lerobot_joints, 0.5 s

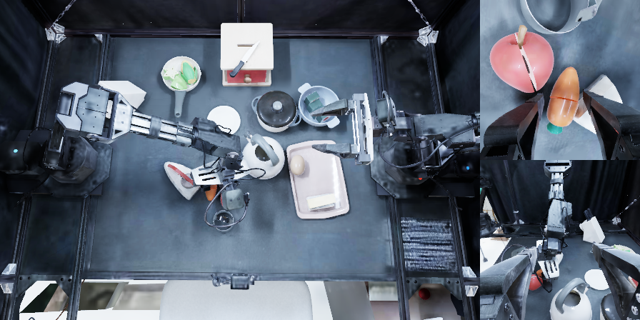R joints 0 -54 67 0 -15 -1, -4 -162 296, 0 100 -1, 100 0 2, 64. L joints -2 28 3 -15 74 74, -72 77 27, -25 26 -93, -27 91 32, 47. Camera -291 1 1058, 28 0 -96, 0 -100 0
{"right_j1.pos": 0.4, "right_j2.pos": -53.8, "right_j3.pos": 67.3, "right_j4.pos": -0.3, "right_j5.pos": -14.7, "right_j6.pos": -0.7, "right_grip.pos": 100, "left_j1.pos": -1.9, "left_j2.pos": 28.3, "left_j3.pos": 2.5, "left_j4.pos": -15.2, "left_j5.pos": 73.5, "left_j6.pos": 74.1, "left_grip.pos": 72}

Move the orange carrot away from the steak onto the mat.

{"right_j1.pos": 0.4, "right_j2.pos": -53.8, "right_j3.pos": 67.3, "right_j4.pos": -0.3, "right_j5.pos": -14.7, "right_j6.pos": -0.7, "right_grip.pos": 100, "left_j1.pos": -1.9, "left_j2.pos": 28.5, "left_j3.pos": 2.7, "left_j4.pos": -15.3, "left_j5.pos": 73.3, "left_j6.pos": 74.1, "left_grip.pos": 0}
